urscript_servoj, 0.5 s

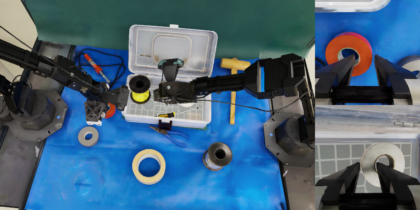R joints -6 35 -4 -26 76 90, 132 -49 26, 40 -28 -87, 0 -95 31, 25. L joints 8 -8 55 -2 38 9, 33 228 33, 0 -10 -99, -100 0 0, 25. Camera -320 13 849, 44 2 -90, 9 -100 2
servoj([-0.0993, 0.6144, -0.0675, -0.4485, 1.3199, 1.5723]) # right
rq_move(154) # right
servoj([0.1461, -0.1435, 0.9609, -0.0267, 0.6546, 0.1646]) # left
rq_move(153) # left

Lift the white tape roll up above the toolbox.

rq_move(219) # right
servoj([0.1594, -0.2147, 0.9298, -0.0331, 0.7576, 0.1787]) # left
rq_move(119) # left
